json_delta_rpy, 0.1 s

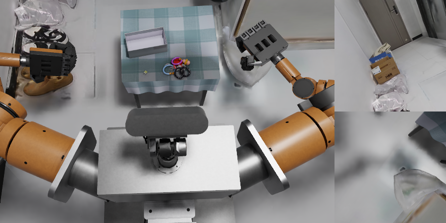R 450 -348 124, 8 8 -99, -99 8 -7, 34, tips -96 -77 146, -93 -111 149, -68 -126 147, -37 -90 43, -19 -109 35. L 490 444 126, 90 11 -43, 22 -95 22, 47, tips -95 75 148, -101 122 152, -77 140 150, -37 91 43, -19 109 34. Camera -219 0 1279, 34 -1 -94, -4 -100 -1

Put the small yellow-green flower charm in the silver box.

{"left": {"position": {"x": 11.3, "y": -12.0, "z": -0.5}, "rotation": {"roll": -2.0, "pitch": 1.2, "yaw": 2.4}}}
